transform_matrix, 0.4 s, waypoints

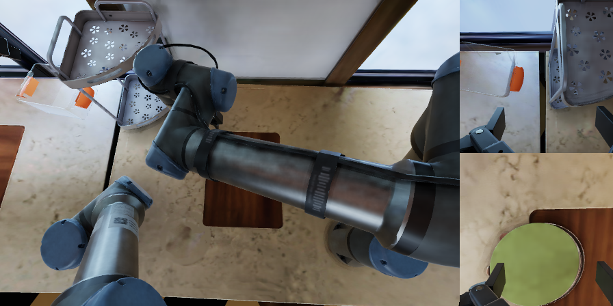R 349 94 134, 1 -20 -98, 0 -98 20, 88. L 371 468 429, 46 1 -89, 1 -100 -1, 88. Camera 79 0 758, 29 1 -96, 2 -100 -1
right matrix: 1.000 0.000 0.006 0.349 0.002 -0.981 -0.196 0.094 0.006 0.196 -0.981 0.134; gripper: 0.088
left matrix: 0.887 0.011 0.463 0.371 0.006 -1.000 0.012 0.468 0.463 -0.008 -0.887 0.429; gripper: 0.088

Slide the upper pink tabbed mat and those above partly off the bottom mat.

right matrix: 1.000 0.008 0.002 0.288 0.008 -0.961 -0.277 0.147 0.000 0.277 -0.961 0.073
